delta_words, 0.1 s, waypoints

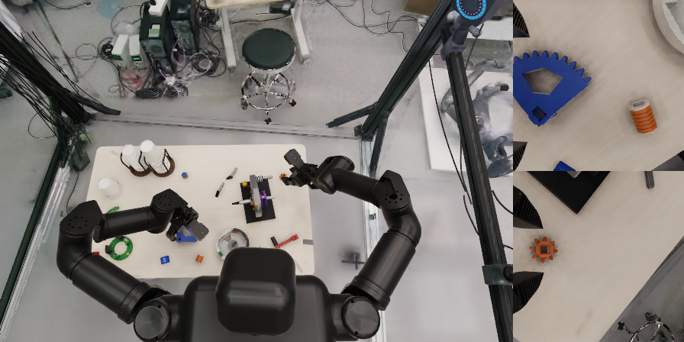R 131 1242 486, -37 86 35, 69 0 73, 45. L -311 1264 248, -15 97 -17, -64 -22 -73, 94. Camera 1288, -1 93 38, 100 1 0

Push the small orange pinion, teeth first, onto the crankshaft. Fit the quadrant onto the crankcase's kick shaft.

R left 3 down 5 away 1 tipaway 0 open 1 L left 1 down 6 near 1 tipright 1 close 1
